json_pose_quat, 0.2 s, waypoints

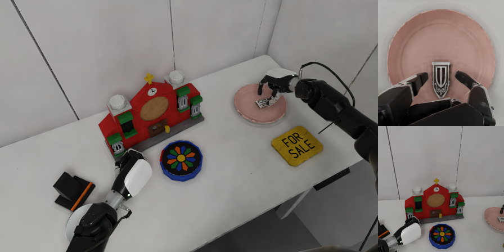R 572 -431 39, 3 26 -97, 99 -10 1, 46, tips -10 116 178, -8 185 179, -9 118 108, -35 125 113, -59 129 105. L 558 121 45, 93 8 -36, 8 -100 -1, 46, tips 9 115 182, 9 184 180, 12 122 112, 39 125 116, 64 129 106. Camera 92 140 789, 53 -28 -80, -46 -89 0
{"right": {"position": [0.572, -0.431, 0.039], "rotation": [0.084, -0.735, -0.665, -0.099], "gripper": 0.046, "thumb": [-0.010, 0.116, 0.178], "index": [-0.008, 0.185, 0.179], "middle": [-0.009, 0.118, 0.108], "ring": [-0.035, 0.125, 0.113], "little": [-0.059, 0.129, 0.105]}, "left": {"position": [0.558, 0.121, 0.045], "rotation": [0.025, -0.825, -0.031, -0.563], "gripper": 0.046, "thumb": [0.009, 0.115, 0.182], "index": [0.009, 0.184, 0.180], "middle": [0.012, 0.122, 0.112], "ring": [0.039, 0.125, 0.116], "little": [0.064, 0.129, 0.106]}}

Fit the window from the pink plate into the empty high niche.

{"right": {"rotation": [0.085, -0.735, -0.665, -0.100], "gripper": 0.053, "thumb": [-0.010, 0.117, 0.178]}, "left": {"position": [0.556, 0.125, 0.044], "rotation": [0.030, -0.825, -0.034, -0.563], "gripper": 0.053, "thumb": [0.009, 0.116, 0.182]}}
